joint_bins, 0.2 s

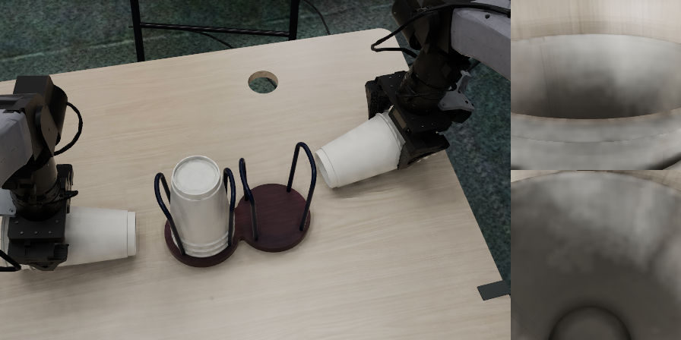R joints 6 126 104 -65 -13 84, 426 -223 51, 0 23 -97, -98 -21 -5, 87. L joints -10 113 83 -60 -8 -94, 362 273 50, 2 13 -99, 99 -10 0, 88. Camera -94 82 819, 55 -11 -83, -19 -98 0

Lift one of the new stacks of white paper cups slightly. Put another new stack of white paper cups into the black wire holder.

128 130 124 135 129 128 233 128 128 128 128 128 128 255
